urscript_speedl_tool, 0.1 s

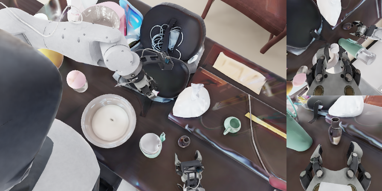R 180 960 65, -11 31 95, 99 -1 12, 83. L 29 754 262, 43 88 -19, 31 -35 -89, 28. Camera 1007, 0 95 32, 100 0 0

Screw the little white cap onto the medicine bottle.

speedl(in_tool([0.001, -0.001, 0.016, -0.02, 0.33, -0.02]), a=5) # right
rq_move(77) # right
speedl(in_tool([0.000, 0.000, 0.000, 0.00, 0.00, 0.00]), a=5) # left
rq_move(255) # left
